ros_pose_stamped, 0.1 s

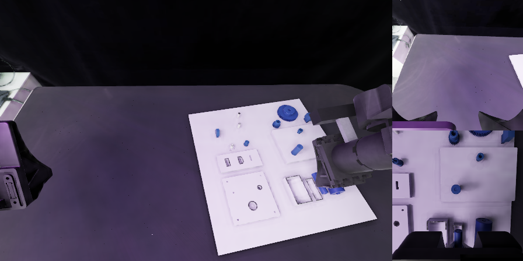R 330 -301 59, 27 2 -96, 11 -99 1, 11. L 332 256 214, 74 3 -68, 1 -100 -2, 73. Camera 215 6 491, 55 -5 -84, -8 -100 1
right_pose: {position: {x: 0.3299, y: -0.3005, z: 0.0587}, orientation: {x: -0.989, y: -0.054, z: -0.136, w: 0.004}}
right_gripper: {position: 0.0110}
left_pose: {position: {x: 0.3323, y: 0.2560, z: 0.2136}, orientation: {x: -0.916, y: -0.001, z: -0.402, w: 0.013}}
left_gripper: {position: 0.0733}

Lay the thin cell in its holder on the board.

right_pose: {position: {x: 0.3285, y: -0.3006, z: 0.0566}, orientation: {x: -0.989, y: -0.053, z: -0.136, w: 0.007}}
right_gripper: {position: 0.0000}
left_pose: {position: {x: 0.3323, y: 0.2560, z: 0.2135}, orientation: {x: -0.916, y: -0.001, z: -0.401, w: 0.014}}
left_gripper: {position: 0.0739}
